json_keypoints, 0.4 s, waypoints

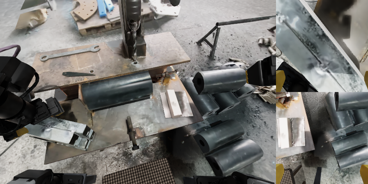R 270 -349 299, 46 2 -89, 2 -100 -1, 94. L 189 334 164, 10 19 -98, 64 -76 -8, 94. Camera 56 1 551, 55 2 -84, 2 -100 -1
{"right": {"points": [215.3, -351.8, 406.1, 268.8, -292.0, 300.2, 271.5, -406.0, 298.6]}, "left": {"points": [176.7, 311.7, 281.1, 225.6, 290.9, 159.4, 152.6, 377.4, 168.2]}}

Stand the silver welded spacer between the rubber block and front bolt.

{"right": {"points": [215.2, -351.8, 406.1, 268.8, -292.0, 300.3, 271.5, -406.0, 298.7]}, "left": {"points": [174.1, 293.0, 281.2, 169.9, 243.6, 158.1, 194.8, 354.2, 165.2]}}
